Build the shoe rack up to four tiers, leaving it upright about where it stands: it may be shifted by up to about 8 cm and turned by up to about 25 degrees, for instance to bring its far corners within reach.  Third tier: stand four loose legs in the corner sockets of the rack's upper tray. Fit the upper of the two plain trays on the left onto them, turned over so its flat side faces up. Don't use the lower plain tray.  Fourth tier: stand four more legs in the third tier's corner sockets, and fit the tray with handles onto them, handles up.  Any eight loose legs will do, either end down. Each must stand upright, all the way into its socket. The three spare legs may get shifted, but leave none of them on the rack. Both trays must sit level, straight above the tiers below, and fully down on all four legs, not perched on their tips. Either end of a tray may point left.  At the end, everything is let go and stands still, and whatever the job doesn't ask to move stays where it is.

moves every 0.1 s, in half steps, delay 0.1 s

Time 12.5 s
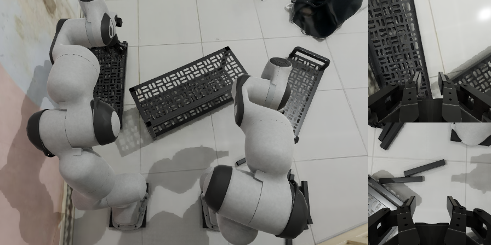C569 R584737340501595469400498491050e542629257 L421724419501600502600499492030e433638300

R531512485484542499500 L472542575494474502500
R533514485484546499500 L480562554494482502500
R537516481484550501500 L489554533492488503500
R539518481484554503500 L492536521494492504500
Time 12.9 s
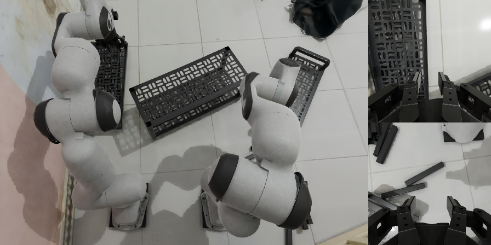C569 R589740338495593465401499512050e545628262 L418730427502600501600498503030e431643309

R537518481484554505500 L493518517496494504500
R535518481485556507500 L495504512
R531518483485556509500 L495502510
R529518484485556509500 L495504506
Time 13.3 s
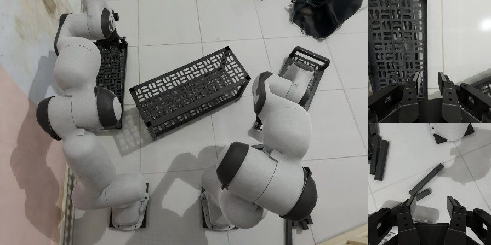C569 R596743334485591462407500537050e550628268 L418731429502600501600498505030e431645311

R529520484485556511500 L496506504
R529520482485556511500 L498508502
R529520482485556511500 L498506500
R530520479485554513500
